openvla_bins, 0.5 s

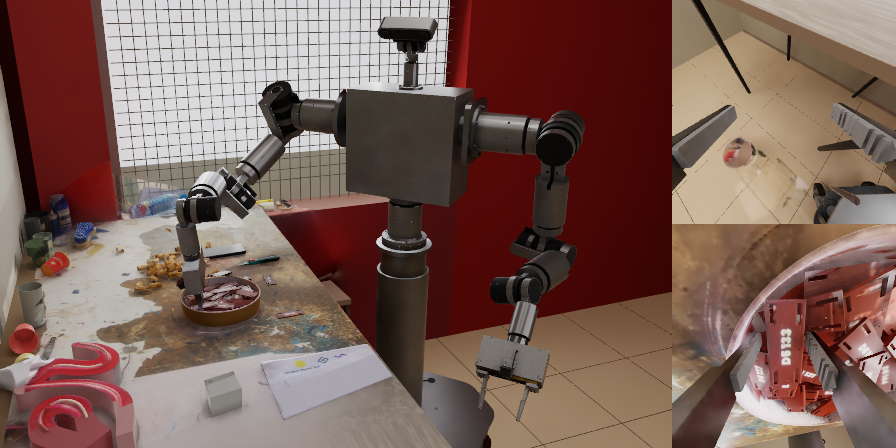R -377 226 1787, 8 90 43, -13 -42 90, 37. L 355 403 1383, -36 85 -39, -88 -17 45, 78. Base. Camera 874, 0 -94 -34

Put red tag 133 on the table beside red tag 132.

128 128 128 128 128 128 69 128 128 128 128 128 128 254 128 128 128
